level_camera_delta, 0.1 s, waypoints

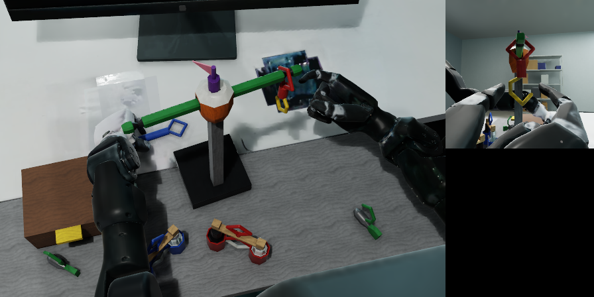R 142 638 451, -82 -48 -31, -35 0 94, 39, tips 3 85 174, 5 147 186, -7 91 119, -27 92 121, -46 95 119. L -160 860 494, 46 87 18, -38 1 92, 19, tips 14 105 163, 16 150 170, 22 103 108, 41 105 108, 58 110 104. Camera 868, 0 88 48, 100 0 0

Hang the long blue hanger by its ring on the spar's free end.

R504479503502500502506t500501500i500500500 L500499501500500500484t500502499i500497499
